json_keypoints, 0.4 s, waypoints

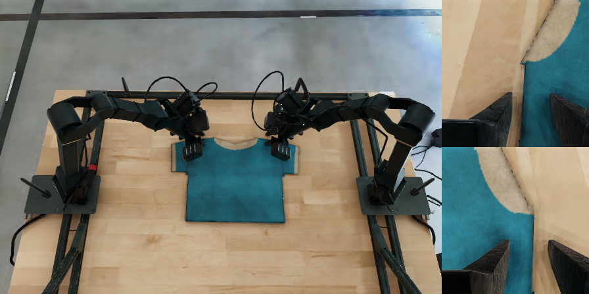R 198 -135 16, 5 52 -85, 99 -15 -3, 32. L 196 87 15, 7 -54 -84, -99 -15 1, 31. Camera -314 42 1051, 42 -2 -91, 0 -100 2
{"right": {"points": [191.6, -197.2, 118.1, 172.6, -131.0, 16.4, 223.6, -138.6, 15.1]}, "left": {"points": [187.8, 151.4, 115.4, 170.7, 82.9, 15.1, 221.0, 90.3, 14.4]}}

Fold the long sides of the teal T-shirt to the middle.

{"right": {"points": [191.3, -195.2, 113.7, 187.4, -130.6, 12.2, 207.2, -133.5, 11.5]}, "left": {"points": [187.4, 149.5, 111.4, 185.6, 83.1, 10.9, 205.4, 85.9, 10.7]}}
